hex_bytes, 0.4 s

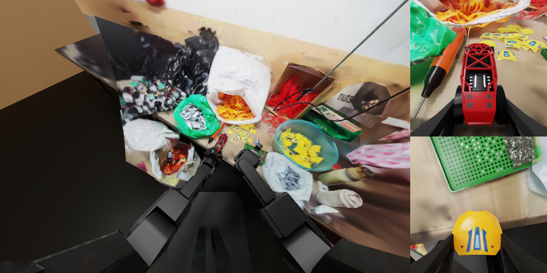R 212 612 185, 19 97 16, 71 -2 -71, 52. L 73 656 281, 45 34 83, 88 0 -47, 54. Base. Camera 681, 0 87 50, 100 0 0

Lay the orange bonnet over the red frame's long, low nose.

99256B68487C7916DA87F8008008008008008008CA800800800
